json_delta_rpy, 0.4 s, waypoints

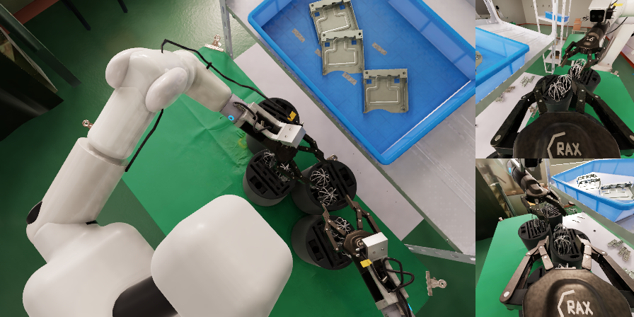R 467 -137 285, 35 86 -37, 92 -38 -2, 66. L 488 -51 291, 25 -91 -33, -96 -28 4, 66. Camera 240 -7 1109, 14 15 -98, 75 -66 0

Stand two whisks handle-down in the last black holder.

{"right": {"position": {"x": -16.0, "y": -44.8, "z": 46.1}, "rotation": {"roll": 0.0, "pitch": -0.6, "yaw": -2.3}}, "left": {"position": {"x": -11.1, "y": 44.0, "z": 49.9}, "rotation": {"roll": 3.4, "pitch": 0.1, "yaw": -0.2}}}
